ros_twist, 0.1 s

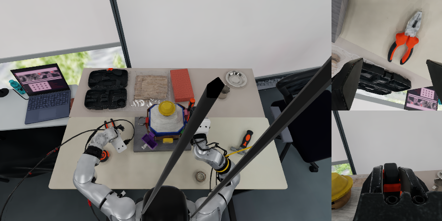R 375 -121 317, 100 8 3, 8 -99 -9, 19. L 368 246 100, 43 11 -90, -51 85 -14, 68. Camera -2 0 981, 49 -1 -87, -1 -100 0

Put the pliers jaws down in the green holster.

right_twist: {linear: {x: -0.002, y: 0.005, z: -0.013}, angular: {x: -0.03, y: -0.02, z: 0.01}}
right_gripper: {position: 0.000}
left_twist: {linear: {x: 0.011, y: 0.026, z: -0.046}, angular: {x: 0.11, y: 0.01, z: -0.11}}
left_gripper: {position: 0.069}
